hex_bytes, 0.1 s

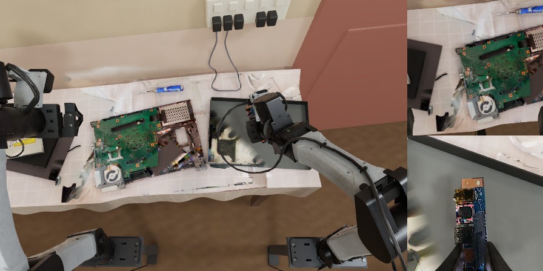R 138 812 352, -17 82 54, 95 -1 31, 18. L -339 578 265, 2 88 47, 100 -2 -1, 98. Camera 889, -3 93 36, 100 3 0

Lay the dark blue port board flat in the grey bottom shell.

7FF8B580679D7F1877FFF800800800800800800000
